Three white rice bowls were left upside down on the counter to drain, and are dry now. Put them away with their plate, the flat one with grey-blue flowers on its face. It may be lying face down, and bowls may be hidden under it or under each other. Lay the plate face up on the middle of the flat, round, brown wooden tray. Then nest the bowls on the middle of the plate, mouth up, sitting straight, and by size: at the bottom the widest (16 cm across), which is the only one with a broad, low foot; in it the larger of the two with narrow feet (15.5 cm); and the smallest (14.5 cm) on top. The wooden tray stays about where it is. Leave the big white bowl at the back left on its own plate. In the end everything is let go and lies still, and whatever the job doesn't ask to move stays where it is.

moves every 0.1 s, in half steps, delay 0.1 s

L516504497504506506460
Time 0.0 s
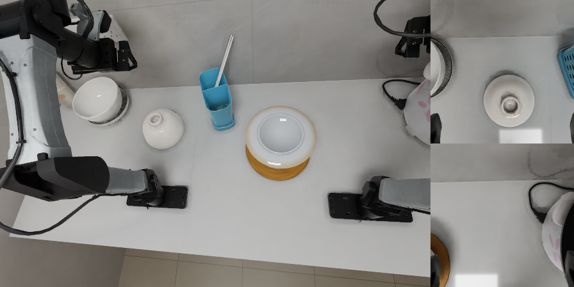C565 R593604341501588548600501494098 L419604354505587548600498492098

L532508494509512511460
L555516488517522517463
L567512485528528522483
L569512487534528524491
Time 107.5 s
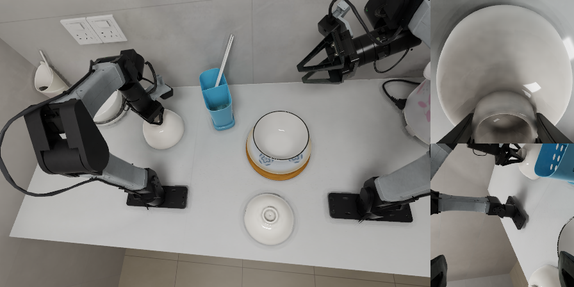C565 R532605334406534492530590533088 L422660345501600500578500437045

hold
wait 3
R497498490498504502468 L500488502
R495496482496510506468 L500476502
R492492474495514508483 L504446500504498496490
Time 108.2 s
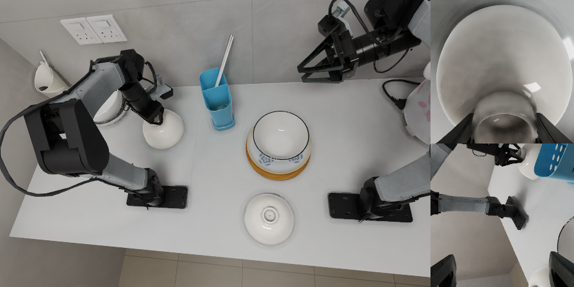C565 R532606334406534492530590532065 L422660345501600500578500437045

R492482470497518512500 L508416499507496491490
R492474474499518514500 L510396499511494489490
R492478476497516516500 L515386489517490483490
R493480480495516516500 L522386476516488477490
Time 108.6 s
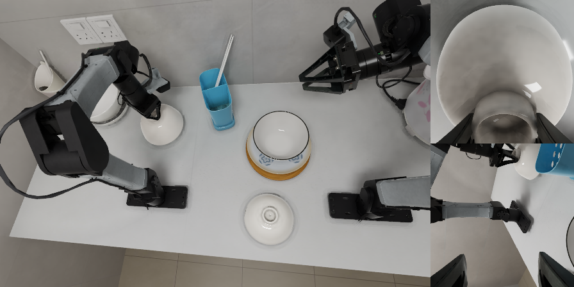C565 R532606328405531500530592526057 L423651346504600502578498438045

R493482482495514516500 L528388468516486473490
R493482488497510512500 L526418472511488479490
R495478488499510514500 L532420474510488475490
R495482484497510514500 L540418471512486471490
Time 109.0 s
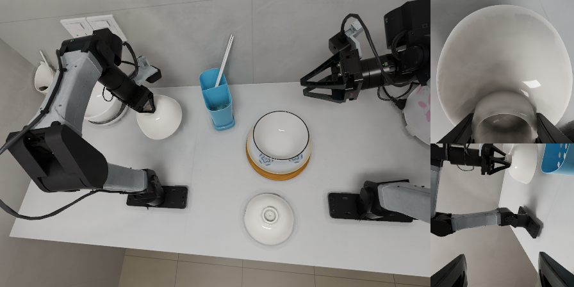C565 R531605325404526507527594520057 L425639343513599509581494442045

R496486478497510514500 L542410475516484467490
R498478476499512516500 L554404474517482463490
R498478478499512518500 L566404471515482459490
R499480480499512516500 L566416473513486461490
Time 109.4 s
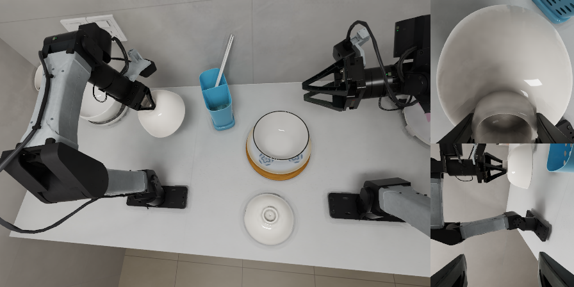C565 R532604321403521512522596515057 L430629340525596514584486447045

R499478482499512516500 L578424472509488459490
R499478482499514518500 L588428472507490455490
R501482484499514516500 L593430475507492455490
R501480484499516518500 L594426473503494454490
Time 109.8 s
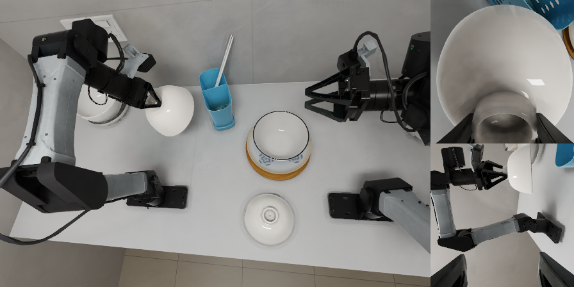C565 R532604316402514517515598510057 L439622336539591516584473452045

R503478488499518520500 L594424471501494454490
R503482490499518520500 L588426472501496454490
R501478490500520526500 L590424464495498452490
R501474490500522530500 L592420461493498450490
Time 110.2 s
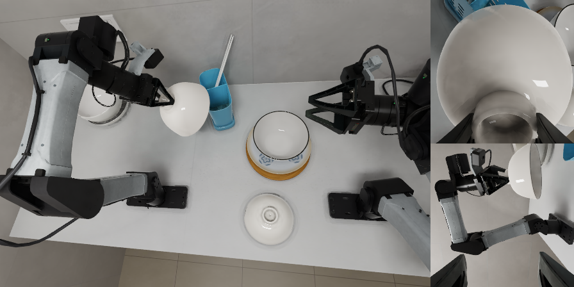C565 R532604311403506523507600506057 L450617332552584514579458455045

R502478496500522530500 L580424466493500454490
R477468512502520526500 L584426464489502451490
R452460527506518524500 L588426466484506449490
R460466531507518518500 L598432467480510445490
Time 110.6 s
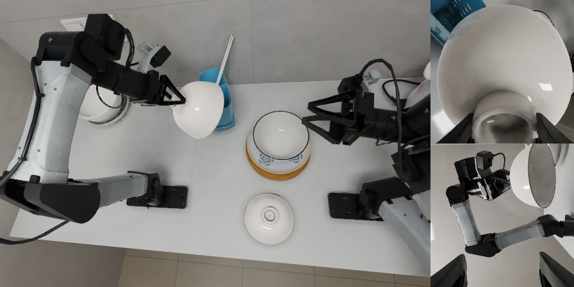C565 R529603308403496525496600502057 L460612327564576506572443461045

R487474539507524514500 L602438473476512444490
R511476537509526511500 L601450485472514442490
R512476523511518509500 L602462493468516444490
R509482515511514507500 L600468499468518444490
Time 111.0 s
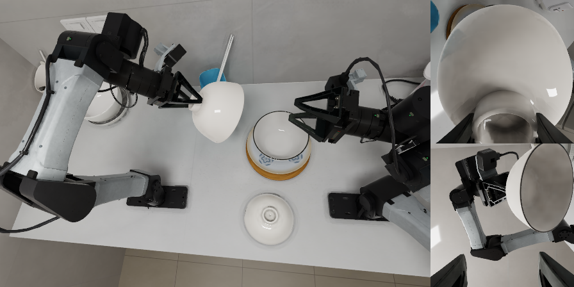C565 R524602310404493528493600500057 L473609324577563493559425469045

R509484511511512507500 L592466500474518446490
R507484512509510507500 L574460497483516451490
R507484510509510507500 L564456496485514453490
R507484508508508505500 L556454494487516455490
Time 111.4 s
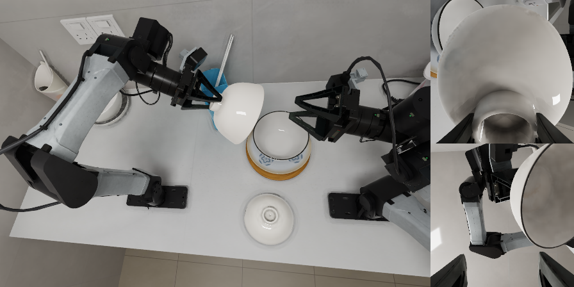C565 R524602311405492530492600501057 L483612325584550480546414479045

R507486508508508505500 L552456492485516457490
R509486507510508505500 L545456491487516461490
R507486508510508505500 L537454487491514465490
R507486508508508505500 L525454484496512470490
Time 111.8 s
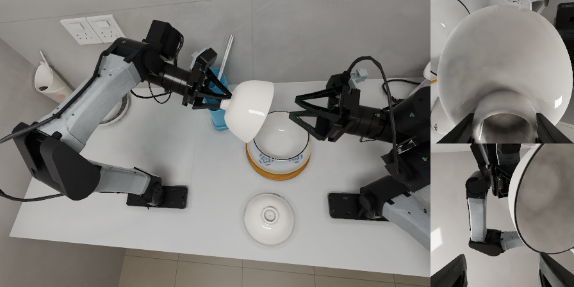C565 R524601311405492530492600501057 L489614326588540474538408486045

R506486506508508505500 L517458485496510476490
R506486506510508505500 L511466483497508484490
R507486508508508505500 L507472483495506488490
R507486508508508505500 L505476482495504492490
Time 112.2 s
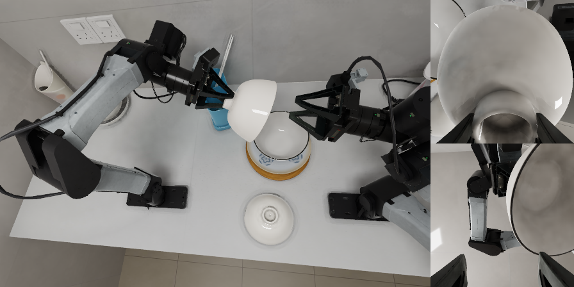C565 R524601311405492530492600501057 L490613326588538473536407487045

R507486508510508505500 L505476482495504492490
R506486506510508505500 L507474483497506490490
R506486506508508505500 L507474483499506490490
R506486506508508505500 L507472483501506488490
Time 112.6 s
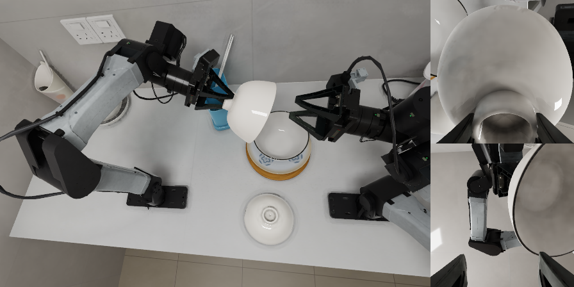C565 R524601311405492530492600501057 L490614326588538472537408490045

R507486508508508505500 L507472485501506488490
R507486508508508505500 L507472485501506488490
R507486508510508505500 L507472485501506488490
R507486508510508505500 L507472485501506488490
R507486508508508505500 L509472485501506488490
R506486506508508505500 L509472485501506488490
R506486506510508505500 L507472487501506488490
R507486508508508505500 L505472490503504488490
